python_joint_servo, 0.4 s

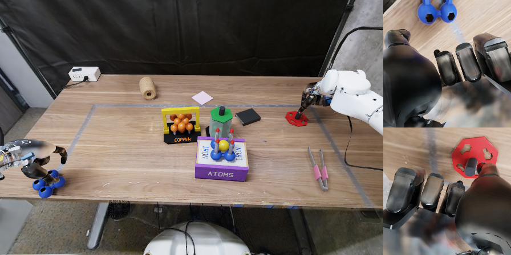R joints -19 -49 -42 -77 -35 -25 37, 670 -430 61, 0 1 -100, -84 55 1, 38, tips -24 -136 242, -22 -187 243, -3 -138 146, 20 -138 142, 36 -148 131. L joints 118 56 -39 -120 35 -5 -18, 355 447 86, 0 0 -100, 99 15 0, 53, tips -34 136 232, -34 198 232, -6 148 137, 11 154 131, 27 162 117. Camera 30 23 631, 68 1 -73, 1 -100 -1
right.servo_j([-0.340, -0.853, -0.736, -1.351, -0.618, -0.440, 0.644])
right.gripper.move(0.038)
right.move_thumb(-0.024, -0.136, 0.242)
right.move_index(-0.022, -0.187, 0.243)
right.move_middle(-0.003, -0.138, 0.146)
right.move_ring(0.020, -0.138, 0.142)
right.move_little(0.036, -0.148, 0.131)
left.servo_j([2.054, 0.975, -0.676, -2.090, 0.613, -0.085, -0.311])
left.gripper.move(0.053)
left.move_thumb(-0.034, 0.136, 0.232)
left.move_index(-0.034, 0.198, 0.232)
left.move_middle(-0.006, 0.148, 0.137)
left.move_ring(0.011, 0.154, 0.131)
left.move_little(0.027, 0.162, 0.117)

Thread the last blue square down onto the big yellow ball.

right.gripper.move(0.041)
right.move_thumb(-0.024, -0.137, 0.241)
right.move_index(-0.022, -0.187, 0.242)
left.servo_j([2.053, 0.978, -0.676, -2.012, 0.615, -0.142, -0.268])
left.gripper.move(0.056)
left.move_index(-0.034, 0.197, 0.232)
left.move_ring(0.011, 0.154, 0.130)
